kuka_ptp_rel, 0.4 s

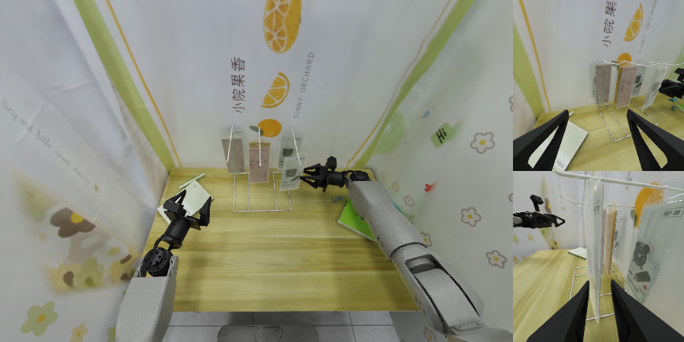R joints -25 -20 19 50 -26 19 79, 656 -132 159, 17 99 0, 99 -17 1, 33. L joints -24 12 6 -112 13 0 19, 506 250 243, 95 -31 0, -31 -95 0, 89. Torso joints -213. Base. Head 0 53. Camera 161 60 828, 61 -1 -79, -1 -100 0

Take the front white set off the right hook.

R: PTP_REL {A1 0.30, A2 0.56, A3 2.57, A4 0.93, A5 -0.88, A6 -0.26, A7 -1.64}
R: GRIP(33.3)
